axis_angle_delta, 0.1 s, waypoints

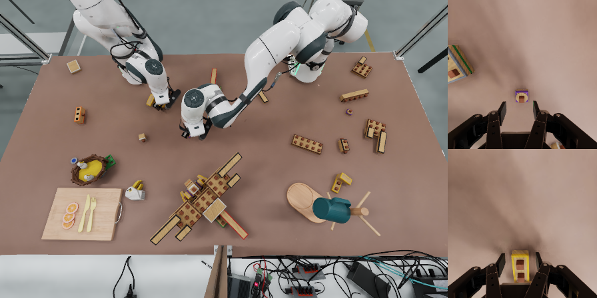R 208 -348 16, -13 -22 -97, 88 -47 -1, 60. L 408 -168 70, -11 -24 -96, 91 -41 0, 52. Camera 827 28 939, -34 -2 -94, 0 100 -2

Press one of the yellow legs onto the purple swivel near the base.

right position: 0.0 -0.3 0.2; rotation: -0.34 -0.91 -0.24 0.6; gripper: 6.0
left position: 0.0 0.0 0.0; rotation: 0.09 -0.99 0.13 0.1; gripper: 5.3
